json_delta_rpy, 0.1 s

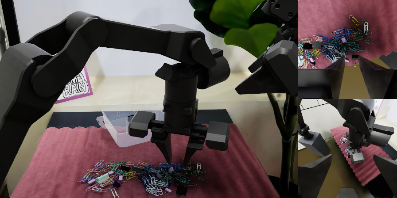R 136 -138 272, 42 61 -67, 82 -57 0, 86. L 222 -54 59, 1 -1 -100, -41 -91 0, 27. Camera -287 76 462, 88 -12 -45, -14 -99 0

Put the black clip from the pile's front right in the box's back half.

{"left": {"position": {"x": -5.7, "y": -1.4, "z": -5.2}, "rotation": {"roll": -0.1, "pitch": -0.1, "yaw": -0.2}}}
